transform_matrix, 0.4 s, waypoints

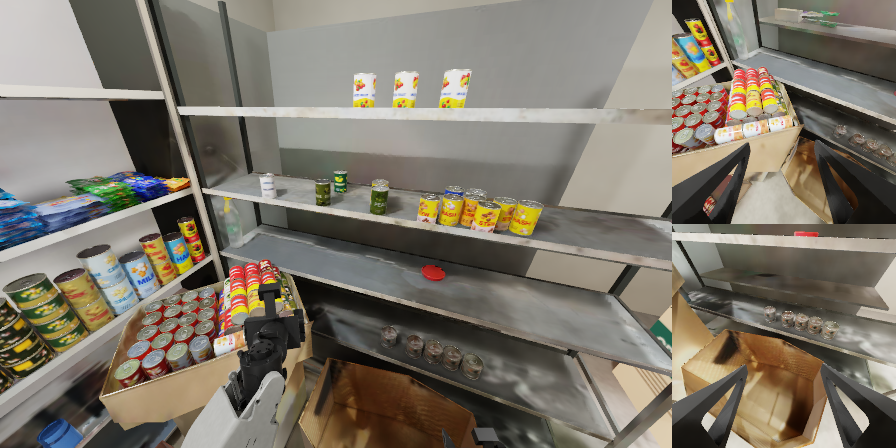R 438 -260 -418, 93 -1 -37, -1 -100 2, 89. L 542 203 -116, 88 13 -46, 16 -99 3, 76. Base. Camera 148 62 340, 89 1 -46, 1 -100 0
right matrix: 0.374 -0.008 0.927 0.438 0.015 -1.000 -0.014 -0.260 0.927 0.019 -0.374 -0.418; gripper: 0.089
left matrix: 0.449 0.160 0.879 0.542 0.096 -0.987 0.131 0.203 0.888 0.026 -0.458 -0.116; gripper: 0.076
base: 0.000 0.000 0.000

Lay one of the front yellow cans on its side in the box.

right matrix: 0.372 -0.007 0.928 0.439 0.015 -1.000 -0.013 -0.260 0.928 0.019 -0.372 -0.417
left matrix: 0.448 0.166 0.879 0.564 0.094 -0.986 0.138 0.196 0.889 0.021 -0.457 -0.047
